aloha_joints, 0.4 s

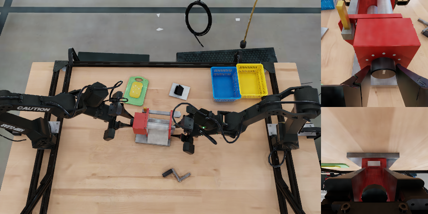R joints -5 103 34 33 1 2, 39 -42 42, 9 81 -58, -99 11 0, 32. L joints 20 73 27 7 21 16, 53 123 108, -9 -81 -58, -99 11 1, 28. Camera -297 2 1028, 41 1 -91, 1 -100 -1
[0.356, 1.273, 0.476, 0.122, 0.374, 0.287, 0.35, -0.083, 1.799, 0.599, 0.581, 0.017, 0.029, 0.40]

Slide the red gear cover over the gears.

[0.372, 1.282, 0.482, 0.118, 0.395, 0.301, 0.00, -0.083, 1.799, 0.598, 0.581, 0.017, 0.029, 0.40]
